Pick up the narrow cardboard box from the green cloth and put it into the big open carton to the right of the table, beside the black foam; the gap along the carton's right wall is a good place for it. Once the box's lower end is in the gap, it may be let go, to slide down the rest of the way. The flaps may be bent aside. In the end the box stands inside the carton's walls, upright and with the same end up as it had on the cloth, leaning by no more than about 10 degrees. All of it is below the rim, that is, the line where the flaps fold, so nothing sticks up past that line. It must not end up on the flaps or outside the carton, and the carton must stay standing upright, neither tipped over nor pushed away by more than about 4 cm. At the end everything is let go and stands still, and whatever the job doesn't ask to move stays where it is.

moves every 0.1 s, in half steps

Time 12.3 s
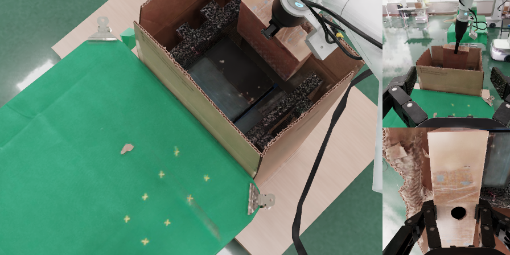C574 R548761379500597525426517435046e567641308 L447686263559513580580506440099e415682141

R506572506
R503568504
R495540502
R495534502
R497534505
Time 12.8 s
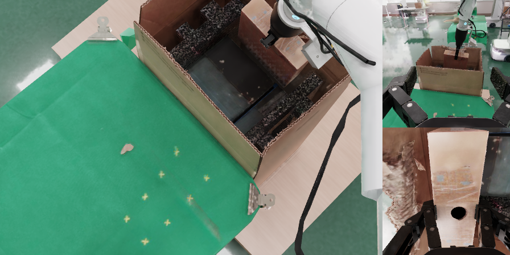C574 R549773380500597525426517435046e564650309 L447686263559513580580506440099e415682141

R496538503
R498524499
R496518503
R496518503
R496520503
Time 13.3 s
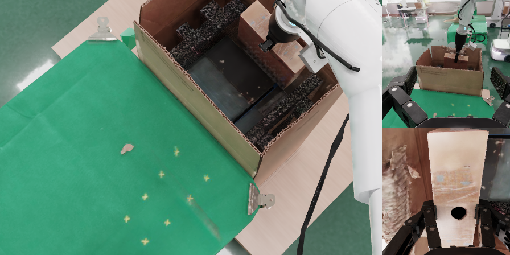C574 R549779380500597525426517435046e562656309 L447686263559513580580506440099e415682141

R497518501
R496516503
R496516503
R496516500e501514498
R496512498e505508498
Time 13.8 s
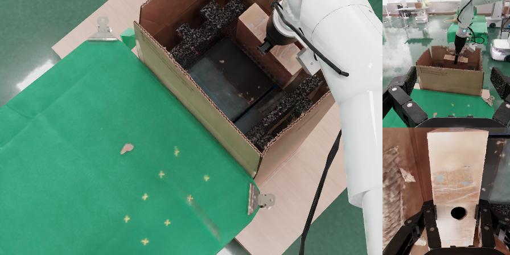C574 R548783380500597525426517435046e560660309 L447686263559513580580506440099e415682141

R501506498
hold
hold
hold
R499498502502500501522
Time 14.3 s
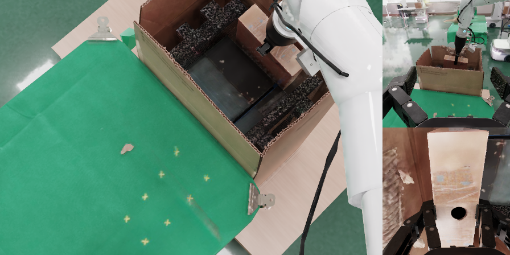C574 R548783380500597525426517435048e560660309 L447686263559513580580506440099e415682141

R500498500502500501521
R505478498500500500519
R512466495501502498505
R500434487
R499408481
